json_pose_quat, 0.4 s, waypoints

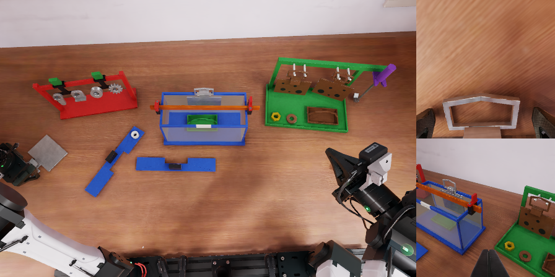R 233 -238 252, 85 48 -21, 50 -87 0, 0. L 294 565 14, 6 -4 -100, 65 76 1, 74. Camera 72 27 797, 35 -1 -94, -4 -100 0
{"right": {"position": [0.233, -0.238, 0.252], "rotation": [0.160, -0.751, -0.200, -0.608], "gripper": 0.000}, "left": {"position": [0.294, 0.565, 0.014], "rotation": [0.036, 0.344, 0.938, -0.007], "gripper": 0.074}}

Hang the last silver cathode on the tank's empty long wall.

{"left": {"position": [0.294, 0.564, 0.012], "rotation": [0.035, 0.341, 0.939, -0.008], "gripper": 0.033}}
